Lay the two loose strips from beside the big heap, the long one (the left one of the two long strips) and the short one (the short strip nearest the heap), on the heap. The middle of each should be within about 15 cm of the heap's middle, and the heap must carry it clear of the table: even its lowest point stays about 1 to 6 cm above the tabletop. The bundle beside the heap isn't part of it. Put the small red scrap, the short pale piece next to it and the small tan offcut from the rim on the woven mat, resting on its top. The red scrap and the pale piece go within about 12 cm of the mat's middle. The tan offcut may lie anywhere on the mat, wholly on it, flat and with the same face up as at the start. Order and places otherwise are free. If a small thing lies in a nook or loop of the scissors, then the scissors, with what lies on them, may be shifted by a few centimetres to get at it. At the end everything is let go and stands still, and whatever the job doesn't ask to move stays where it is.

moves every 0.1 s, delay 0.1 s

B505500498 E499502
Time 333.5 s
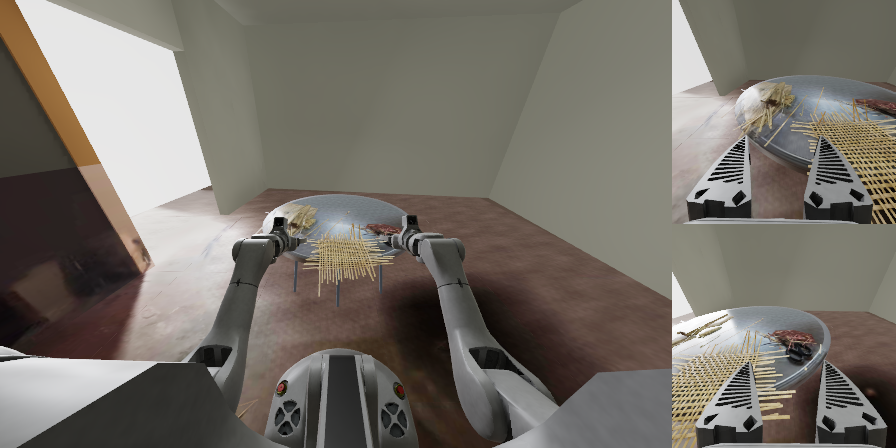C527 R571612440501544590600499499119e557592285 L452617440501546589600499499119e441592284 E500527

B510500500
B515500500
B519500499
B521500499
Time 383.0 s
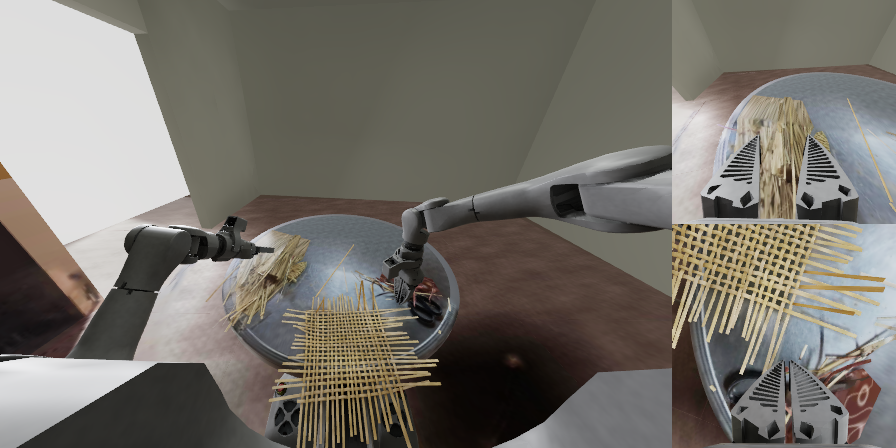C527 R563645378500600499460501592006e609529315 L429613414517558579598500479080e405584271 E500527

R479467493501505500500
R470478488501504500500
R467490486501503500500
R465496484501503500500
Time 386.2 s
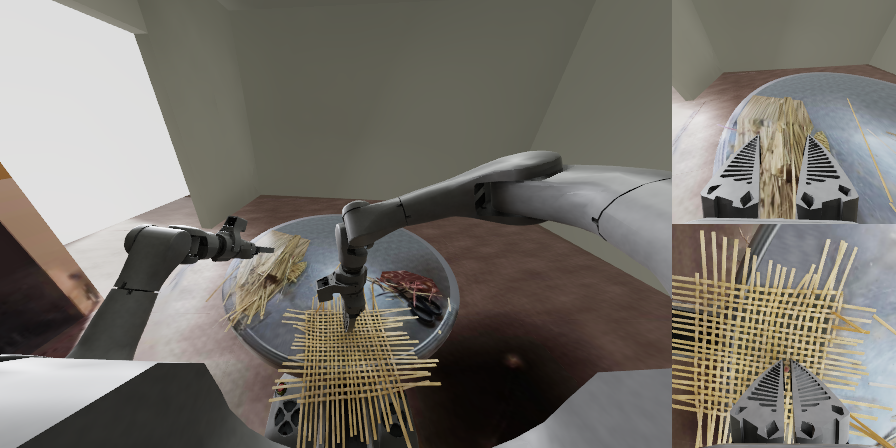C527 R513647351500600500480500598013e581533327 L429613414517558579598500479080e405584271 E500527

hold
hold
hold
hold
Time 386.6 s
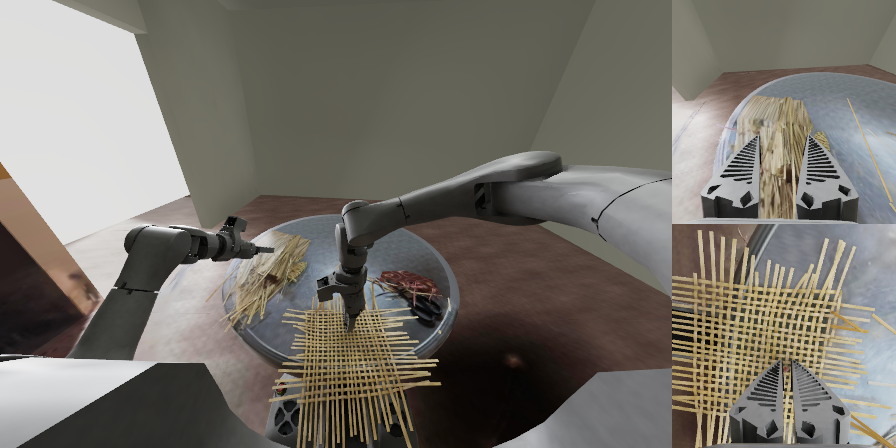C527 R513647352500600500480500598014e581534327 L429613414517558579598500479080e405584271 E500527

hold
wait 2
R500488500
R500475500500502500500
R513475510500503500500
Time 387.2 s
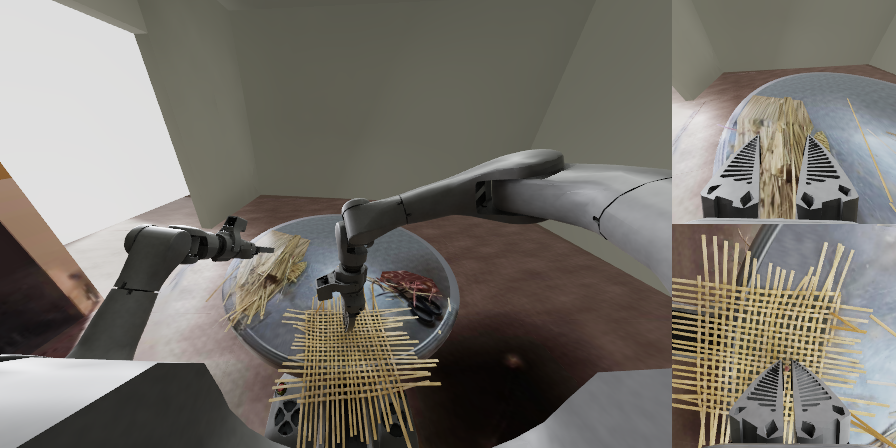C527 R513642351500600500482500598014e583531327 L429613414517558579598500479080e405584271 E500527

R526484519500504499500e517477498
R527489521501504500500e517479497
R525492523501504501500
R529498524500503500500
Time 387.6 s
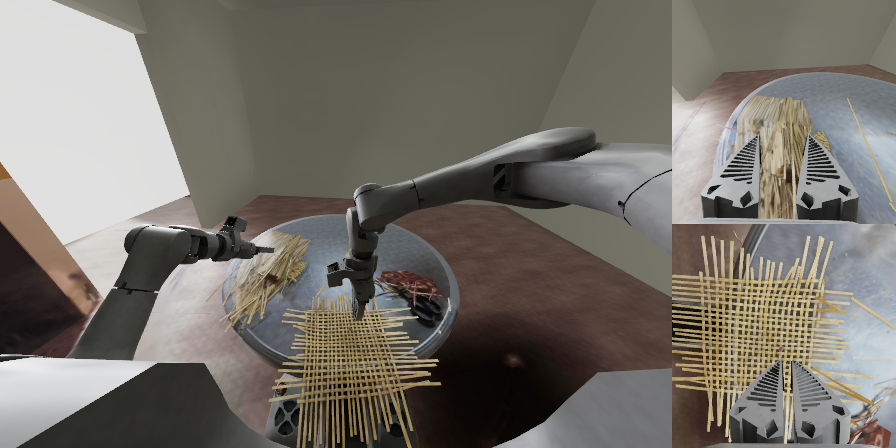C527 R523638357500600499487501599014e588525326 L429613414517558579598500479080e405584271 E500527

R531501525500503500500
R520500517
R521500517501503500500
R527502520501503500500
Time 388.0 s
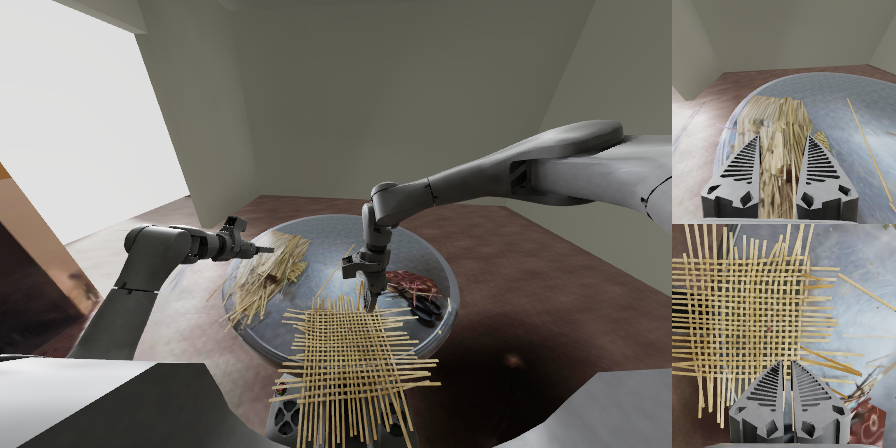C527 R531638363500600499490501599014e593523324 L429613414517558579598500479080e405584271 E500527

R532502524501503500500
R520500517
R520500517500502500500
R527502520500503500500
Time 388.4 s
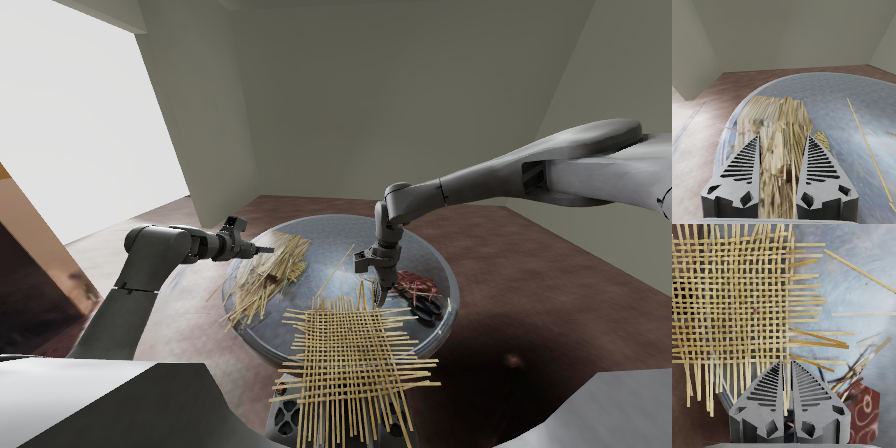C527 R541639370500600500493500600014e598523322 L429613414517558579598500479080e405584271 E500527

R531502523501503500500
R522501516
R518500513500502500500
R517500513
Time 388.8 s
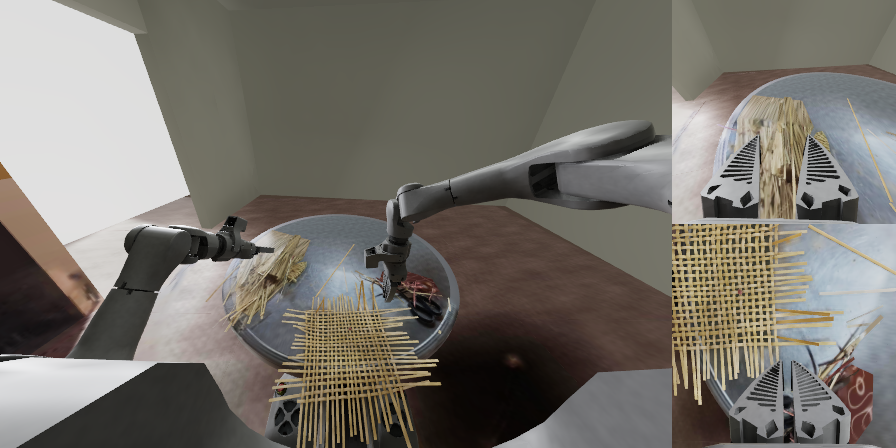C527 R550640376500600500497500600014e601523321 L429613414517558579598500479080e405584271 E500527

R517501513500502500500
R514501509
R512502507
R510502505
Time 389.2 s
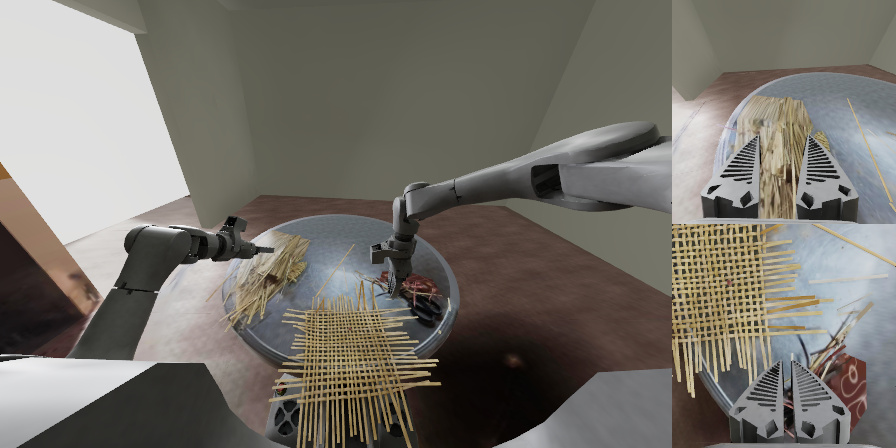C527 R555640381500600500499500600014e602524320 L429613414517558579598500479080e405584271 E500527

R509502504500501499500
R509502504e502506499
R509502504e503507498
R508502503
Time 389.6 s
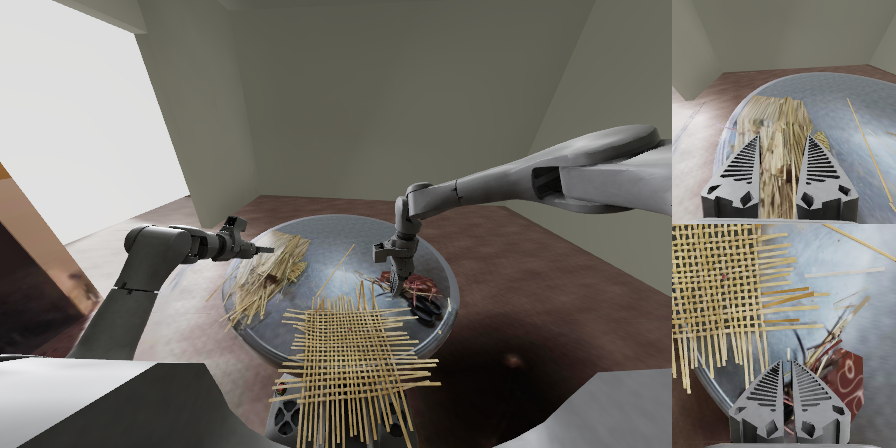C527 R558640382500600500500500600014e602525320 L429613414517558579598500479080e405584271 E500527

R507502503
R504501503
R502501501
hold
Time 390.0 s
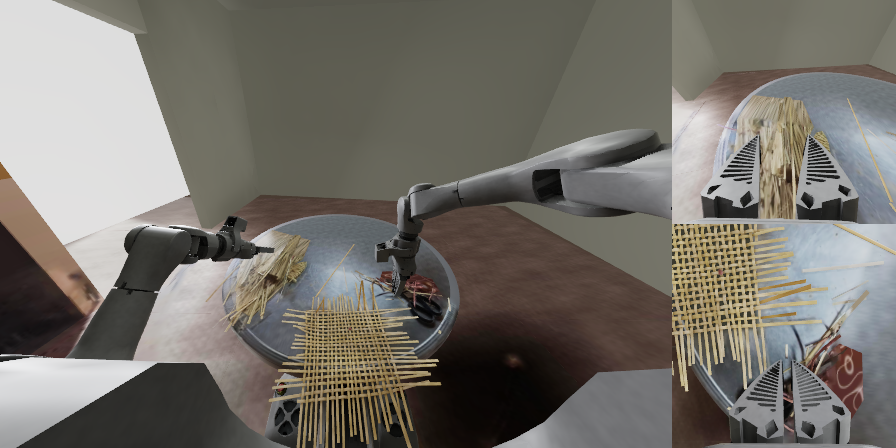C527 R559641383500600500500500600014e602526320 L429613414517558579598500479080e405584271 E500527

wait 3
R498506500
R495511500
R495508501
R494507501
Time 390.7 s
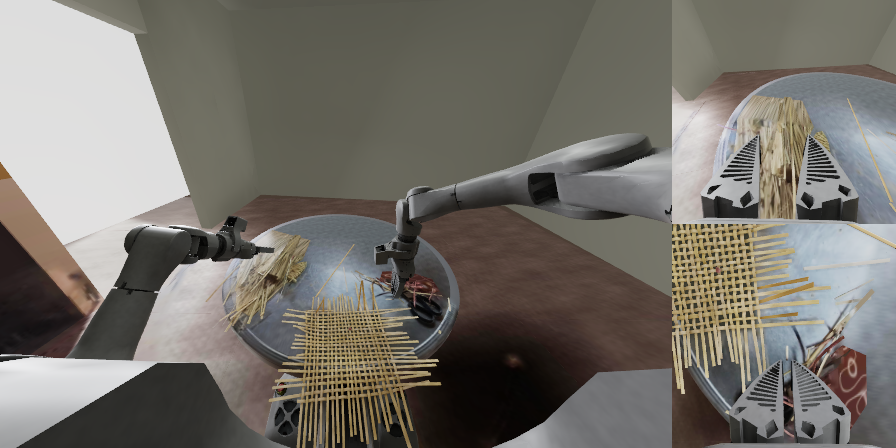C527 R559644383501600499500501600014e602527320 L429613414517558579598500479080e405584271 E500527

R494507501
R494508500
R495505500
R496505501
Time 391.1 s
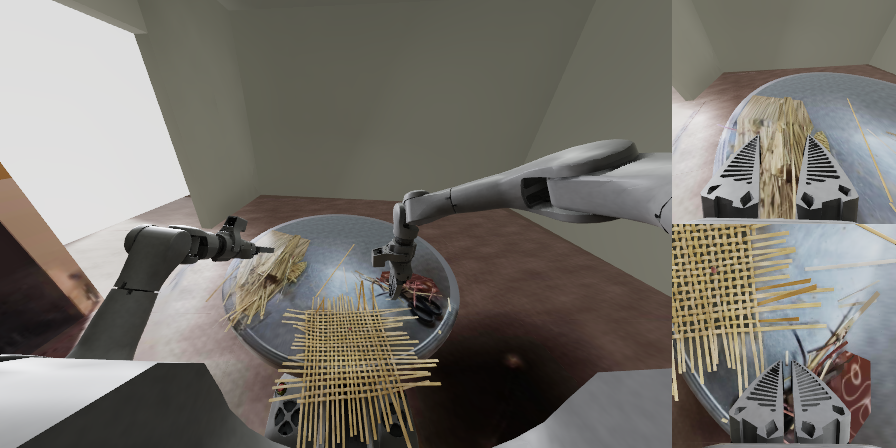C527 R557646383501600500499500600014e600529321 L429613414517558579598500479080e405584271 E500527

R496505501
R496505500
R497503500
R499502501
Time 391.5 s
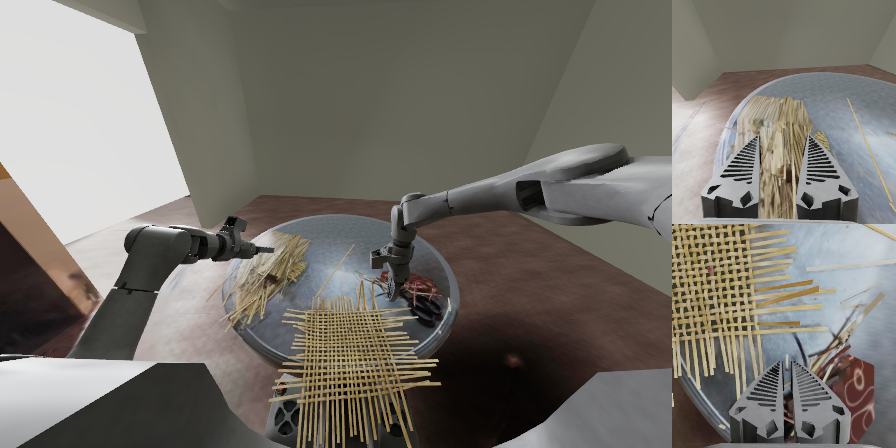C527 R556648383501600500499500600014e599530321 L429613414517558579598500479080e405584271 E500527

R499502501
R499502501
R498502501
R498502500
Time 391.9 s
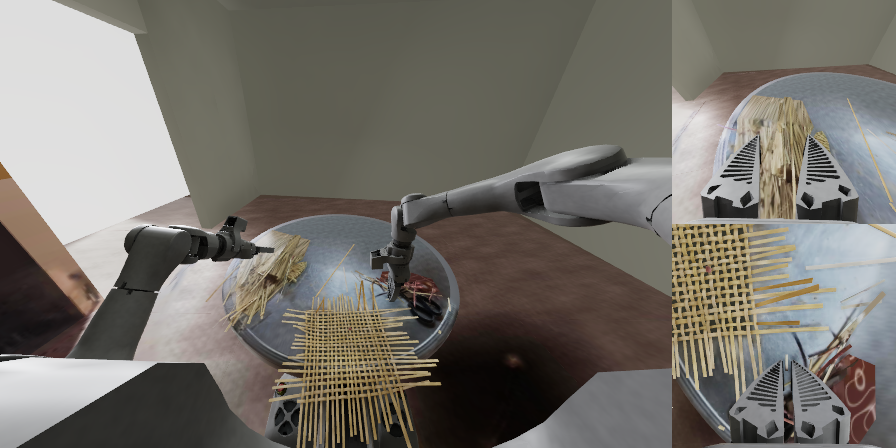C527 R556648383501600500500500600013e599531321 L429613414517558579598500479080e405584271 E500527

R499501500
hold
hold
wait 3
R499502500500500501493
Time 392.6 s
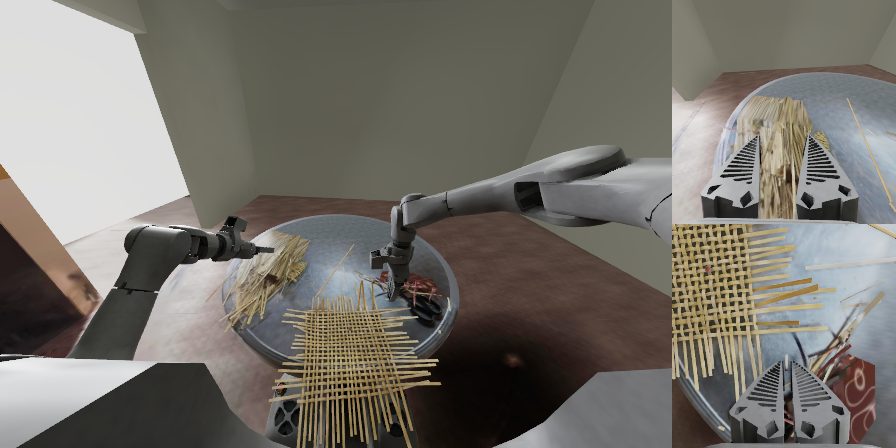C527 R556648383501600500500500600012e599531321 L429613414517558579598500479080e405584271 E500527

R499501500500500501493
hold
hold
hold
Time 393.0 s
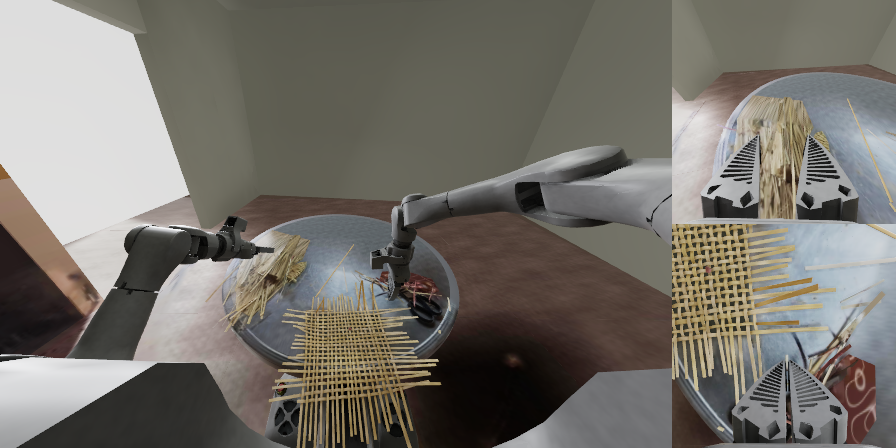C527 R556648383500600500500500600003e600530321 L429613414517558579598500479080e405584271 E500527

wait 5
R499490500500502500500
R499480500500503500500
R493470493501507500500
R486467484501510500500
R482478478501510500500
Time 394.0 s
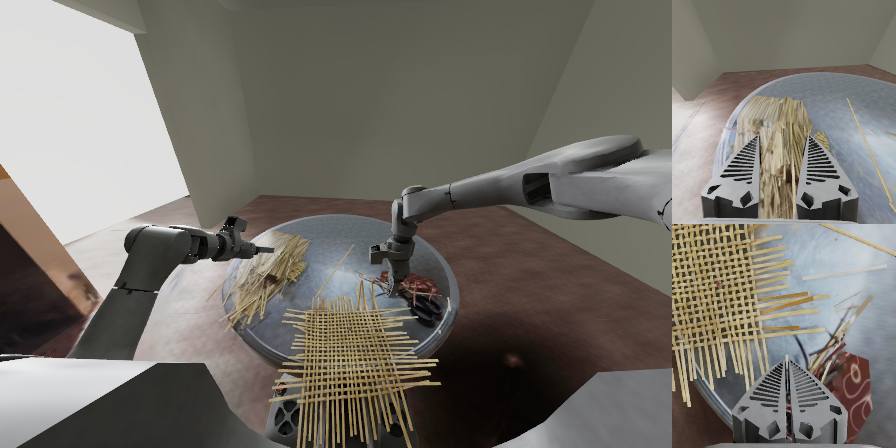C527 R553641380499600500507500600003e600527321 L429613414517558579598500479080e405584271 E500527

R481490475500509499500
R480498471499509499500
R488501479499505499500
R489503478499505499500
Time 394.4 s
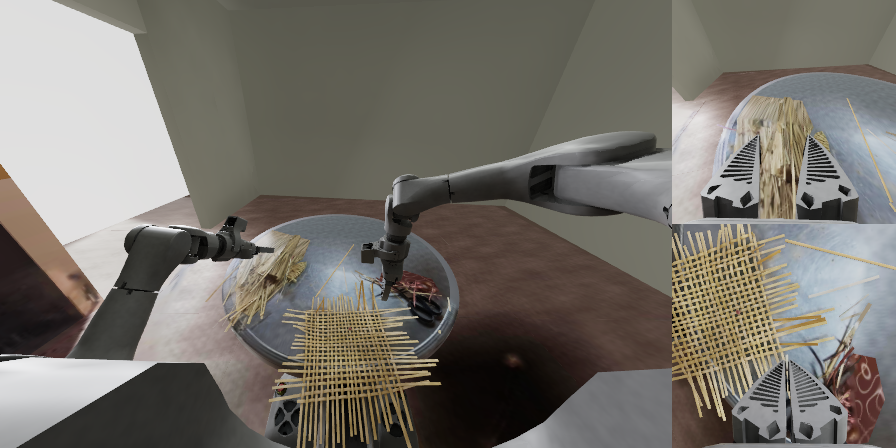C527 R545637370500600500520500598003e599528321 L429613414517558579598500479080e405584271 E500527

R481501474500508500500
R480503467499509499500
R491505475499505499500e494506502
R490504477499504499500e493497504
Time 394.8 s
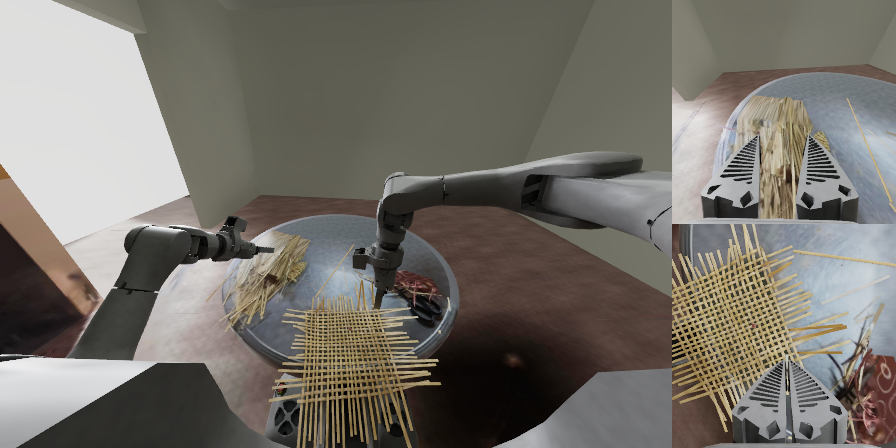C527 R538638360500600499530501595003e597533322 L429613414517558579598500479080e405584271 E500527

R481498479501507500500
R478497478501508499500
R488501484500505499500e492491505
R491506488500505499500e495485504
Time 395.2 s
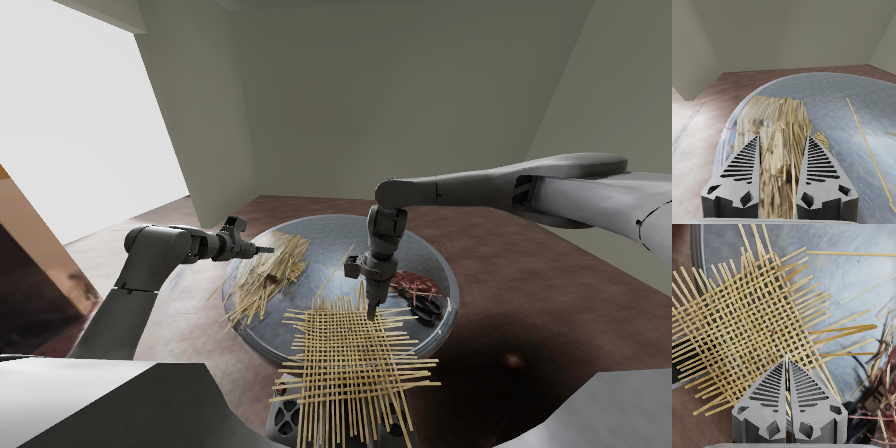C527 R531638350500600499539501592003e594533324 L429613414517558579598500479080e405584271 E500527

R487505493502506500500
R487506494502505500500
R491506493501504500500
R494504495e496483503
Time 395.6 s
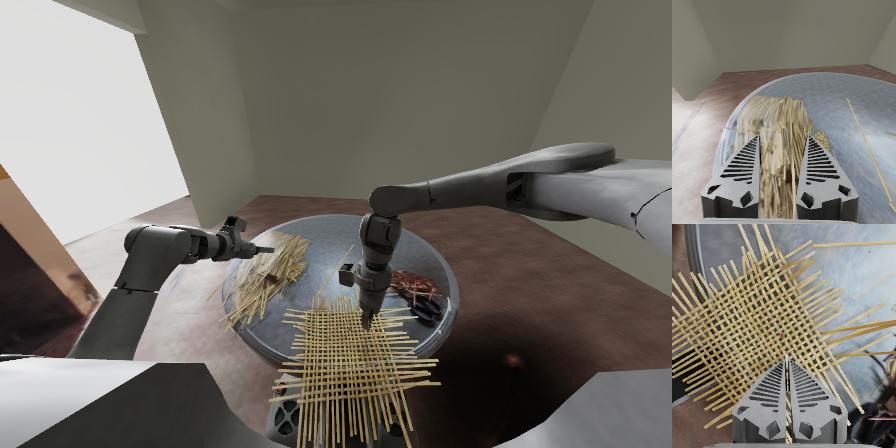C527 R527641347500600500546500589003e592529325 L429613414517558579598500479080e405584271 E500527

R497505499500501500500e496483503
R495502505501501501500
R499505504
R501506502501501500500
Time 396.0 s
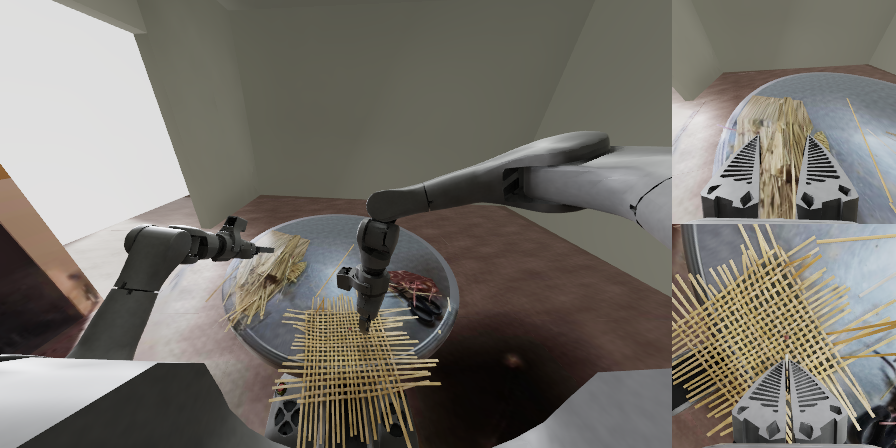C527 R526643346500600500547500588003e591526325 L429613414517558579598500479080e405584271 E500527

R501507500e498494501
R500507499500501500500e497492502
R497503502
R498502501500501500517
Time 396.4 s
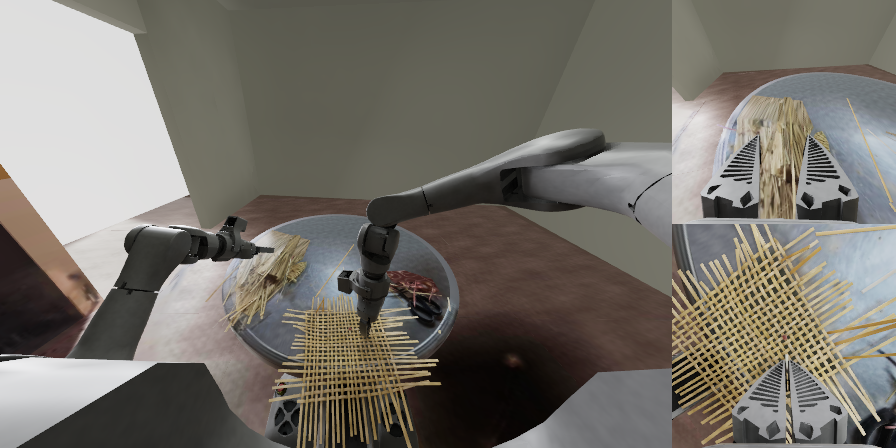C527 R526646346500600500548500588003e591526325 L429613414517558579598500479080e405584271 E500527

R500501501500501500516
R500500501500500500511
hold
hold
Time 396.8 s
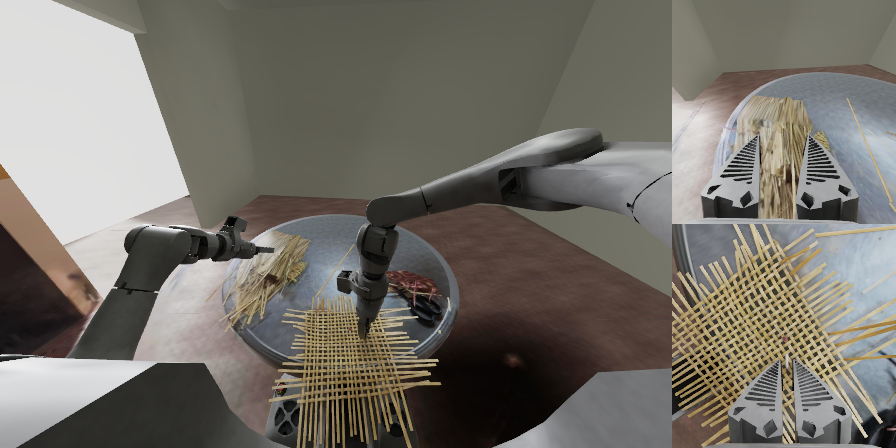C527 R526646346500600500549500587018e590525325 L429613414517558579598500479080e405584271 E500527

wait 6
R501488500500503500500
R501476500500505500500
R514476501500507500500
R528481502501509500500
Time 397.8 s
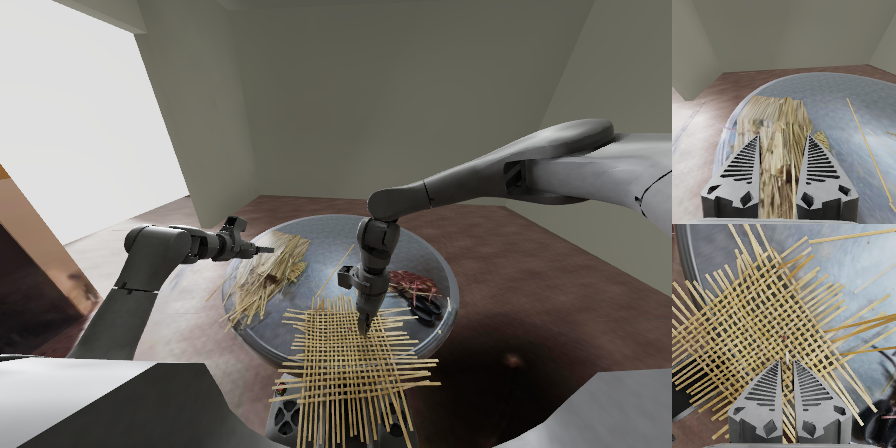C527 R527641346500600500553500585018e592522325 L429613414517558579598500479080e405584271 E500527

R529487501500509500500
R528493502500508501500
R532499501500508500500
R536502500501508500500
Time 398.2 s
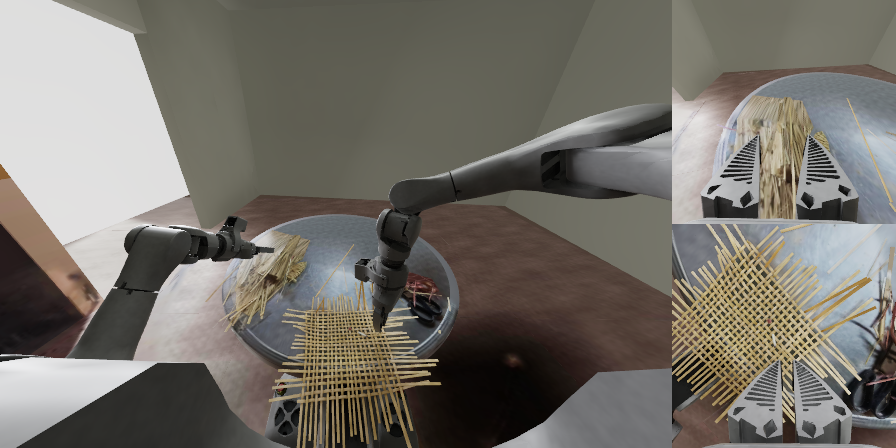C527 R541638346500600499563500577018e603519319 L429613414517558579598500479080e405584271 E500527

R536501501501507501500
R536501502501507501500
R536501499500508500500e524499480
R536502499499508500500e522499480
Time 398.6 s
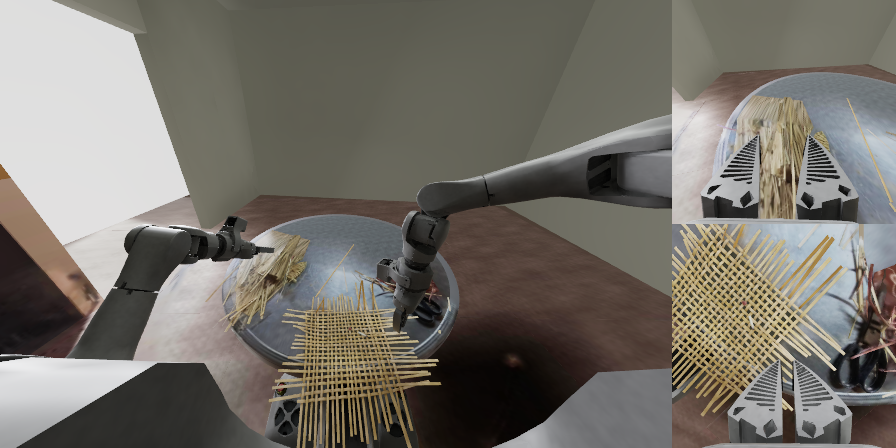C527 R556639346501600500571499571018e614520311 L429613414517558579598500479080e405584271 E500527

R534500502500507501500
R536501501500507501500
R537501499500508500500
R536502498500508500500
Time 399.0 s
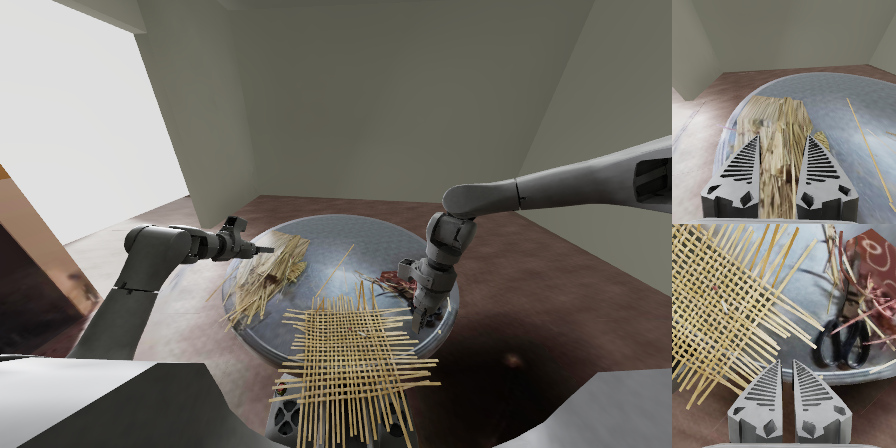C527 R570640346500600500577500563018e621521303 L429613414517558579598500479080e405584271 E500527

R533501500500507501500
R521501499500505501500
R518501500500504500500e506496490
R518501500500503500500e505494491
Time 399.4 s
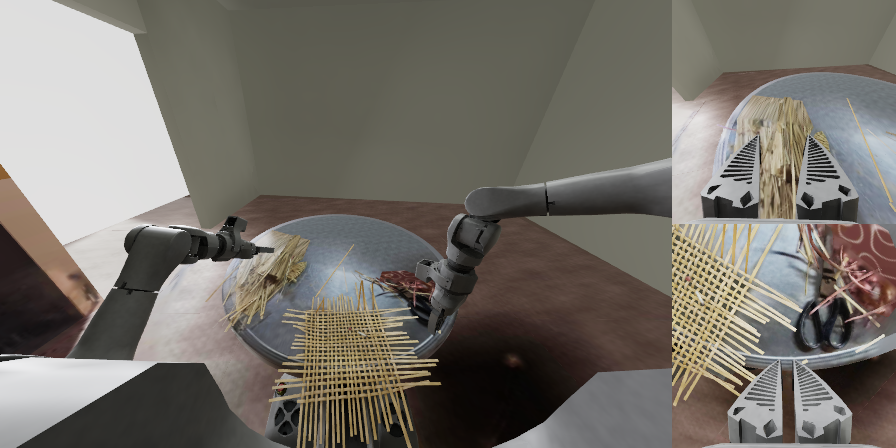C527 R581641344500600499582500558018e626522296 L429613414517558579598500479080e405584271 E500527

R515497506501504501500
R512498505501503501500
R511500502501502500500
R509500499500502500500
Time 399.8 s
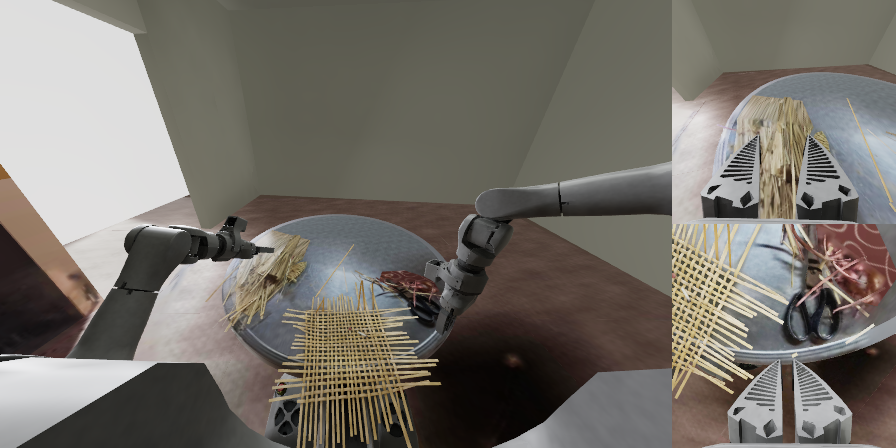C527 R586641346500600500584500555018e628521293 L429613414517558579598500479080e405584271 E500527

R507500500
R506500500500502500500e501493498
R506500500e501492498
R503497506
